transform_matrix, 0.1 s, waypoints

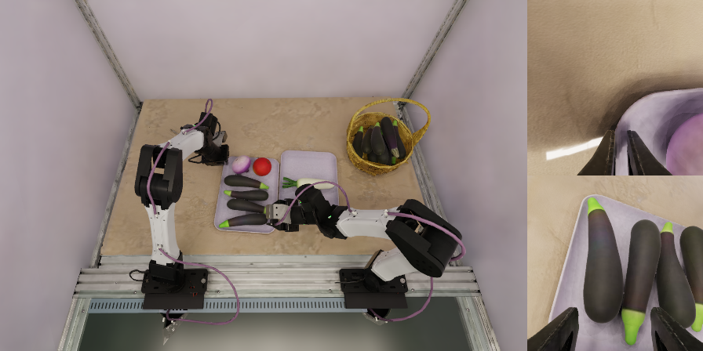R 192 9 76, 21 81 -55, 94 0 35, 50. L 434 181 19, 17 -29 -94, -8 -96 28, 11. Camera -158 18 954, 49 1 -87, 0 -100 -1
right matrix: -0.283 0.935 0.212 0.192 0.593 -0.003 0.805 0.009 0.754 0.354 -0.554 0.076; gripper: 0.050
left matrix: 0.983 -0.077 0.168 0.434 -0.026 -0.957 -0.288 0.181 0.183 0.279 -0.943 0.019; gripper: 0.011

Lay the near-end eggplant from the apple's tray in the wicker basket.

right matrix: -0.279 0.938 0.207 0.191 0.582 -0.006 0.813 0.012 0.764 0.347 -0.544 0.079; gripper: 0.051
left matrix: 0.989 -0.062 0.134 0.426 -0.027 -0.969 -0.245 0.187 0.145 0.239 -0.960 0.005; gripper: 0.000
